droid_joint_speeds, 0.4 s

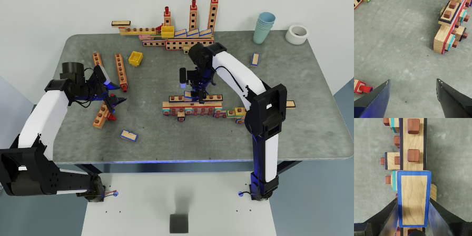R joints 29 117 109 -74 -12 -61, 359 -71 118, -2 24 -97, 100 0 -2, 31. L joints 2 78 63 -43 37 56, 334 212 179, 43 -59 -69, -86 -49 -12, 53. Camera -125 -9 823, 48 1 -88, -1 -100 -1

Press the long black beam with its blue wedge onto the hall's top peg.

[0.02, -0.01, -0.11, 0.11, 0.00, 0.01, 1.00, 0.00, 0.00, 0.00, 0.00, 0.00, 0.00, 0.39]
